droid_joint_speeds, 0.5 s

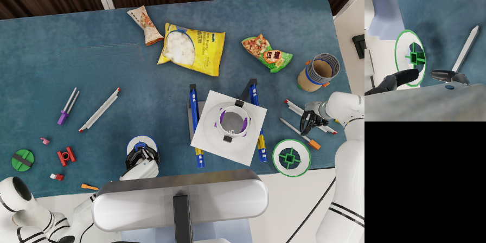R joints 61 -65 -12 -44 -26 -41 -3, 355 -439 64, -60 46 -65, 61 -27 -75, 19, tips 2 101 116, -13 120 146, -18 69 92, -34 75 80, -50 77 69. L joints -66 -77 29 -116 82 85 102, 342 104 184, 76 7 -64, 8 -100 0, 29, tips -1 97 119, 17 124 146, 20 69 88, 37 74 78, 53 78 69. Camera 199 -6 1119, 22 -3 -97, -11 -99 0

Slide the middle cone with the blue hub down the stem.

[0.00, 0.00, 0.00, 0.00, 0.00, 0.00, 0.00, 0.84, 0.000, 0.000, 0.000, 0.000, 0.000, 0.000, 0.000, 0.000, 0.000, 0.000, 0.000, 0.000, 0.000, 0.000, 0.000, 0.05, -0.09, -0.01, 0.10, -0.01, 0.00, 0.00, 1.00, 0.000, 0.000, 0.000, 0.000, 0.000, 0.000, 0.000, 0.000, 0.000, 0.000, 0.000, 0.000, 0.000, 0.000, 0.000]
